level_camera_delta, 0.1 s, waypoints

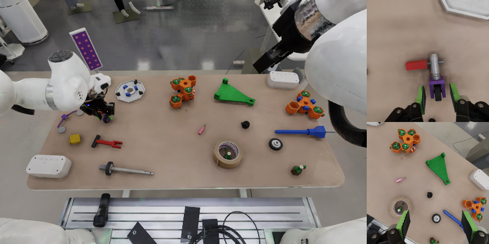R 218 326 408, -6 88 48, 81 -24 53, 86. L -360 693 499, 1 100 7, 100 -1 0, 45. Camera 721, -2 83 56, 100 2 0

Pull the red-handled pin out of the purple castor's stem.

L502503502500500500501
